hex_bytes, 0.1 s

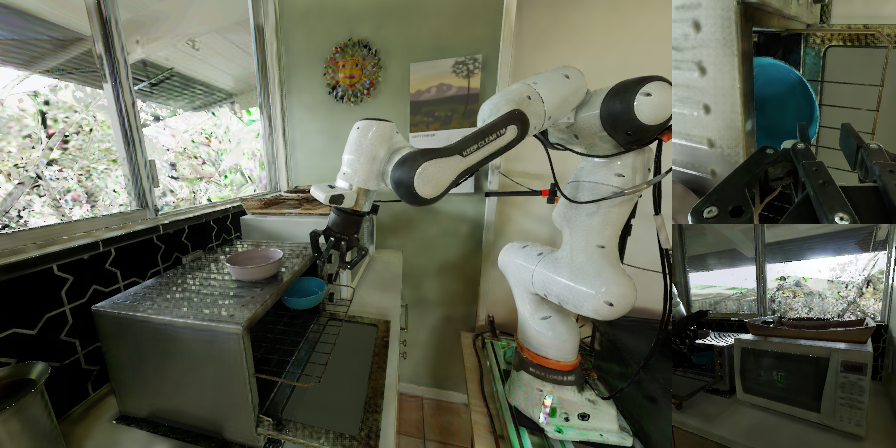R -26 247 565, -31 95 8, 92 32 -24, 32. Camera 476, -1 22 97, 100 4 0

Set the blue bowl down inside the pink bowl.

7FD80385B800800800A32
